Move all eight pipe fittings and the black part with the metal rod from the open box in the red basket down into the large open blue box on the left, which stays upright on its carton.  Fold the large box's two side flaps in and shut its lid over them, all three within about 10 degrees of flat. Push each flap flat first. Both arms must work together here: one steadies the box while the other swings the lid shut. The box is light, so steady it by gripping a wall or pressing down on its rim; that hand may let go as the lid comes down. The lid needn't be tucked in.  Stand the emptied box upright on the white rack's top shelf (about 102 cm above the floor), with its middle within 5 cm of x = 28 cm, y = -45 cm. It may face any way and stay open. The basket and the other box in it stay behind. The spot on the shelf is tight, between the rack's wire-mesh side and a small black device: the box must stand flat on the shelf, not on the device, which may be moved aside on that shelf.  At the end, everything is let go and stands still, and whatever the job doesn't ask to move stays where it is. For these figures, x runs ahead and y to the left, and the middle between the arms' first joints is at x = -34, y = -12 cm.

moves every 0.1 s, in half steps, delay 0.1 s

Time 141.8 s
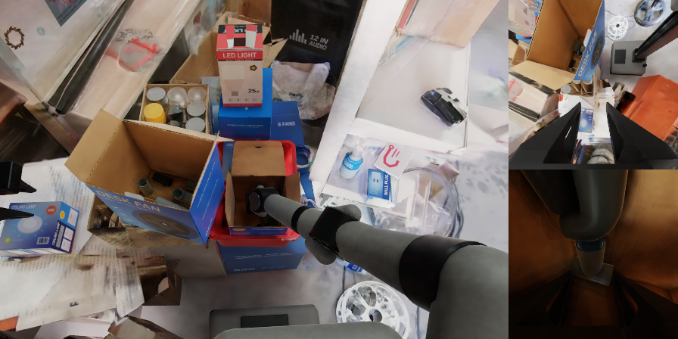C561 R513747358530587538405532502065e537636295 L405625306540589520511517402040e419559216

R504502498500500498492
R504502498500500500495
R504502498500500500495
R504500500502500500506
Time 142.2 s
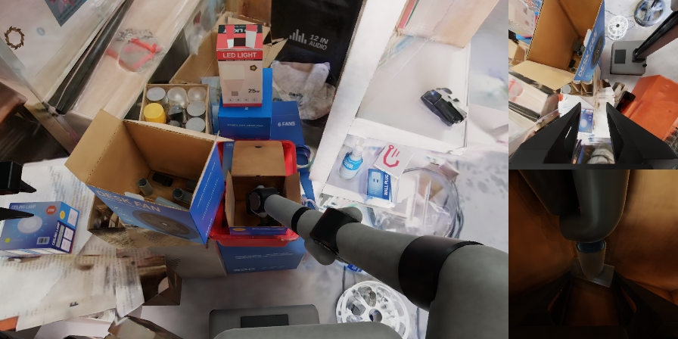C561 R513748358530588538405532502063e537637295 L405625306540589520511517402040e419559216

R504500500
R506502500
R506502500e506506496
hold
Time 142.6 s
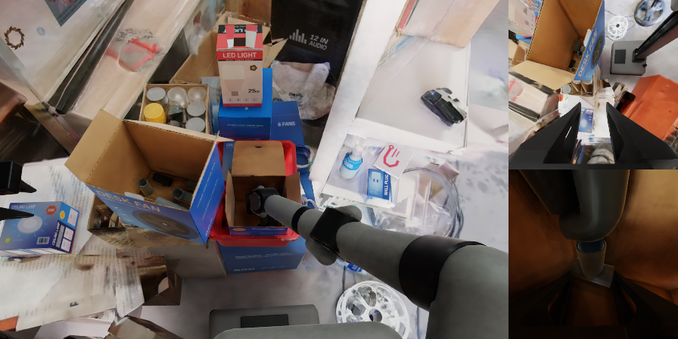C561 R513748358530587538405531502063e537637295 L405625306540589520511517402040e419559216

hold
hold
hold
hold
